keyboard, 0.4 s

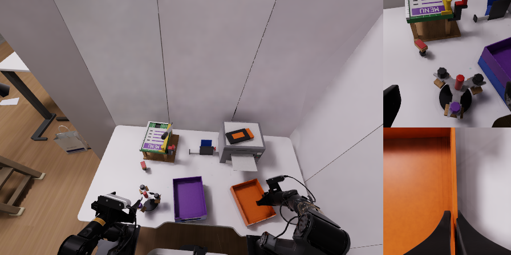R 382 926 290, -10 93 35, 96 -1 29, 3. L -240 717 216, 26 58 77, 95 -3 -30, 100. Camera 972, 1 79 62, 100 -2 0

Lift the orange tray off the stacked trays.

R> a1 x3
